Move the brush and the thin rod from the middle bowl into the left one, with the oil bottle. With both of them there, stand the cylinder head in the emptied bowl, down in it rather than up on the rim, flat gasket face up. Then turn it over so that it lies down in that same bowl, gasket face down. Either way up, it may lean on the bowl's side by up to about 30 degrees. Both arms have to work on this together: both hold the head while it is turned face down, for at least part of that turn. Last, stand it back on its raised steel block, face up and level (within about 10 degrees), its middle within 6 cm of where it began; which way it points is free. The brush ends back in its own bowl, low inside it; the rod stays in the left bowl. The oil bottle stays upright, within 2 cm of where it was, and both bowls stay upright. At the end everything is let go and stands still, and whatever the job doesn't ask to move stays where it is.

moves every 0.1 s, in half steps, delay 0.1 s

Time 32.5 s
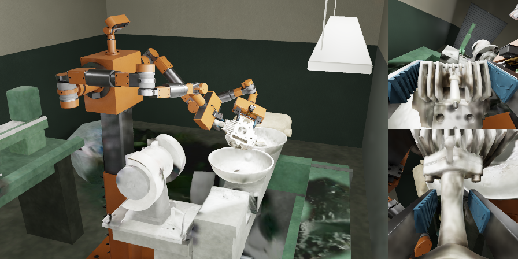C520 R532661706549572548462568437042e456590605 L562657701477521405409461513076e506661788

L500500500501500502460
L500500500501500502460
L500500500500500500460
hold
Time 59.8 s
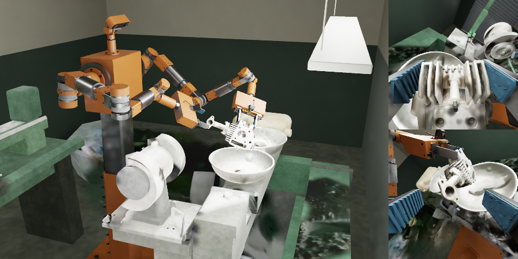C520 R513647686572551547515555418085e437604577 L561657694480551417407462499074e511651783

R520504500558522548500 L499496503500510500490
R518504500547520544500 L500496500500508500490
R514504502538516538500 L500496500500508500490
R514504502532514531500 L499496503500508500490
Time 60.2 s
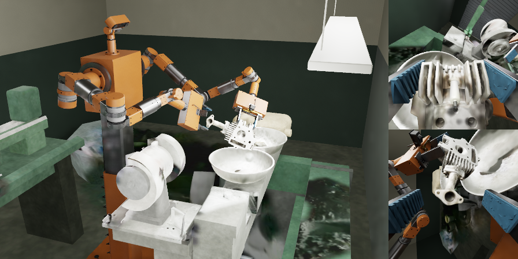C520 R517648687562553559479583448085e433610574 L561657694475552418407462505074e513647783

R510504502524510522500 L499496503
R505504502516506515500 L498496501497504499490
R503502501508504507500
hold
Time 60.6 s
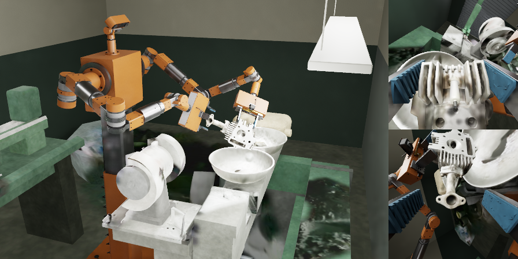C520 R518649687558552563463585463085e433614574 L561657694472552419407463508074e514645783

hold
hold
hold
R509506514504500500500
